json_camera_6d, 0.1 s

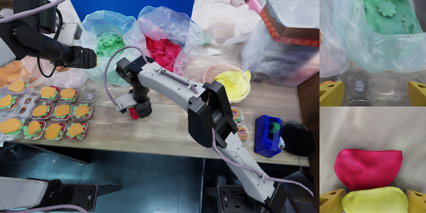R -90 8 624, -15 52 84, -46 -79 41, 61. L -276 -163 497, 3 -13 99, 100 6 -2, 67. Camera 569, 1 -46 -89
{"right": {"position": [-0.090, 0.008, 0.624], "rotation": [-0.876, 0.323, -0.358, -0.458, -0.789, 0.409], "gripper": 0.061}, "left": {"position": [-0.276, -0.163, 0.497], "rotation": [0.055, -0.990, -0.131, 0.998, 0.058, -0.023], "gripper": 0.067}}

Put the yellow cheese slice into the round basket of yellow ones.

{"right": {"position": [-0.086, -0.004, 0.605], "rotation": [-0.881, 0.322, -0.346, -0.450, -0.795, 0.407], "gripper": 0.056}, "left": {"position": [-0.276, -0.163, 0.497], "rotation": [0.055, -0.990, -0.132, 0.998, 0.059, -0.023], "gripper": 0.067}}
